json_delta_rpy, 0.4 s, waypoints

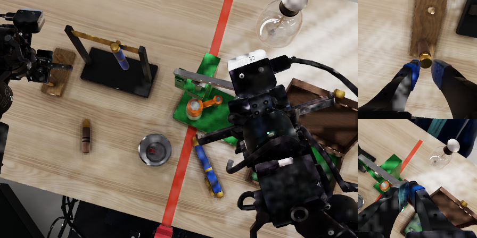R 320 -70 311, 72 25 -65, 50 -84 23, 0. L 313 314 80, 13 2 -99, 16 -99 0, 14. Camera 135 -21 818, 21 6 -98, 27 -96 0

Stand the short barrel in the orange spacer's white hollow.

{"right": {"position": {"x": 0.1, "y": 0.3, "z": 0.5}, "rotation": {"roll": 0.5, "pitch": 0.0, "yaw": 0.2}}, "left": {"position": {"x": -0.1, "y": 0.0, "z": 0.3}, "grip": 0.31}}
